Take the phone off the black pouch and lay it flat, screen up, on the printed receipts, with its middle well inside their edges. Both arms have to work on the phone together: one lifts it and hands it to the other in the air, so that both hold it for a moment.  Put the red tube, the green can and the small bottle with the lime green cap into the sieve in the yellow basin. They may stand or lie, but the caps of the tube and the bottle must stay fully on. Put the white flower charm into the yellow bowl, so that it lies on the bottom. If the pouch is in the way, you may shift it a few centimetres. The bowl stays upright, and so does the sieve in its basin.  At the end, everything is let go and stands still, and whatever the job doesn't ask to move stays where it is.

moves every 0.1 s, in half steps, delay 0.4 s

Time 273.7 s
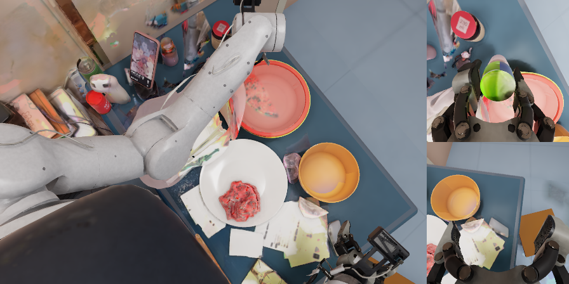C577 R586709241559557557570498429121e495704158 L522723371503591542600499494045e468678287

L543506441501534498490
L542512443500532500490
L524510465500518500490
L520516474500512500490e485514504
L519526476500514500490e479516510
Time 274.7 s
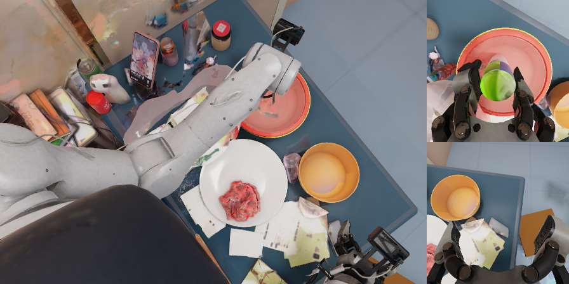C577 R586709241559557557570498429121e495704158 L540725348523591535586498449045e465683278

L500518496e481510520
L496516503
L501514498502502501490
L502514496
L499516497
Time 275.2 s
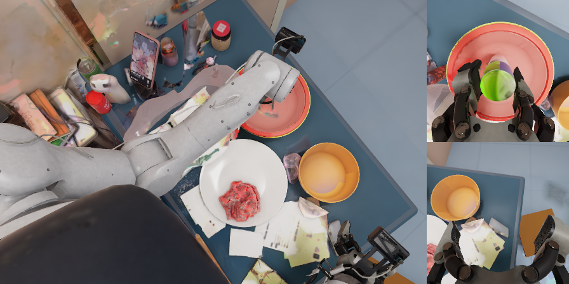C577 R586709241559557557570498429121e495704158 L541730346524591534585498447045e463685278

L499510497e488504514
L501504498e490504515
hold
hold
hold
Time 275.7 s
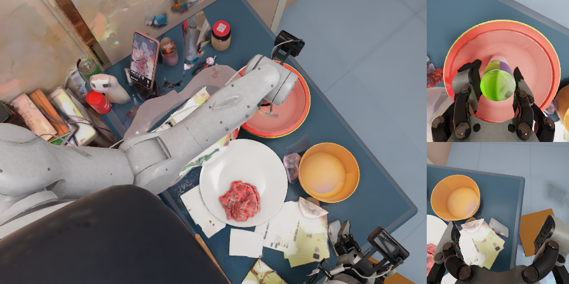C577 R586709241559557557570498429121e495704158 L542733346524591535584498446045e462686280

hold
L499498502500502500528
L500500500500502500528
L500500500500500500524
L500500500500500500506
hold
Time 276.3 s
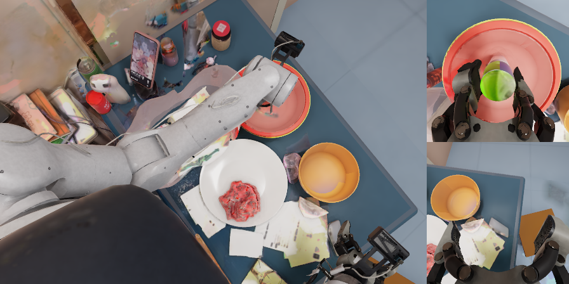C577 R586709241559557557570498429121e495704158 L542734346524591535584499446047e461686281

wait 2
L500476500504516497500
L502452501505530494500
L497442505506532492500
L495442506508532493500
L488440507508534493500
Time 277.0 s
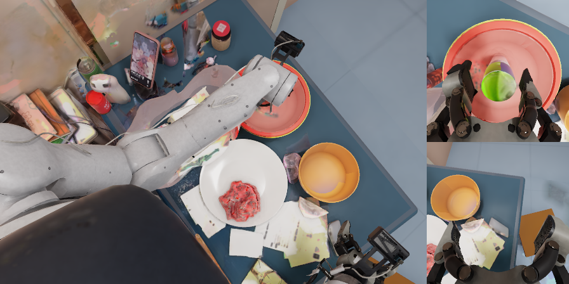C577 R586709241559557557570498429121e495704158 L542733345525590535582499443072e460686282

L478436509506534492500e464512531
L457442514505524494500e460514531
L441450520505516498500
L434468516
L415486527506500510500e374462627
